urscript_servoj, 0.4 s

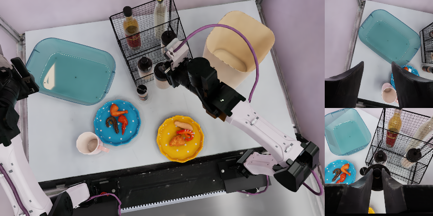R joints 35 81 73 -11 -1 0, 361 -40 301, 76 56 -31, 59 -81 -1, 16. L joints 9 85 112 -64 -1 -1, 352 371 385, 80 15 -58, 18 -98 0, 54. Camera 25 17 1046, 26 -4 -97, -17 -99 -1
servoj([0.6187, 1.4217, 1.2768, -0.1918, -0.0094, -0.0068]) # right
rq_move(206) # right
servoj([0.1618, 1.4781, 1.9537, -1.1218, -0.0217, -0.0098]) # left
rq_move(94) # left

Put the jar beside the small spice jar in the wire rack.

servoj([0.5558, 1.6585, 1.6487, -0.3680, 0.0809, 0.0393]) # right
rq_move(255) # right
rq_move(93) # left
